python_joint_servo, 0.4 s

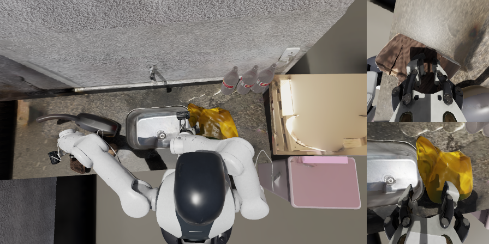R joints -121 109 140 -107 126 49 -19, 362 23 122, 54 -16 -83, 4 -98 21, 74. L joints 139 54 -47 -81 -154 26 -10, 207 735 59, -21 40 -89, 88 47 0, 16. Camera 154 -5 1357, 18 6 -98, 2 -100 -6
right.servo_j([-2.111, 1.908, 2.441, -1.874, 2.200, 0.857, -0.324])
right.gripper.move(0.074)
left.servo_j([2.426, 0.943, -0.813, -1.408, -2.693, 0.459, -0.177])
left.gripper.move(0.016)

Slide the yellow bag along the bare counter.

right.servo_j([-2.031, 1.854, 2.461, -1.912, 2.163, 0.872, -0.248])
right.gripper.move(0.075)
left.servo_j([2.427, 0.941, -0.813, -1.403, -2.692, 0.462, -0.179])
left.gripper.move(0.070)
